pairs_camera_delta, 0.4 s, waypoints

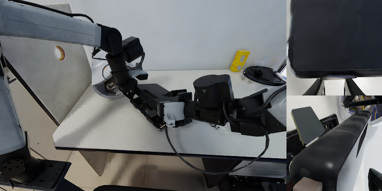R 86 38 436, -60 -5 80, -6 -99 -10, 74. L -60 -1 505, 18 69 70, 60 48 -63, 24. Camera 413, -6 -77 -64

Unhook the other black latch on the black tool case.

R: position x=-2 y=+2 z=+8 rotation rx=-0.8 ry=+0.0 rz=-0.4 grip=+1 | L: grip=-23
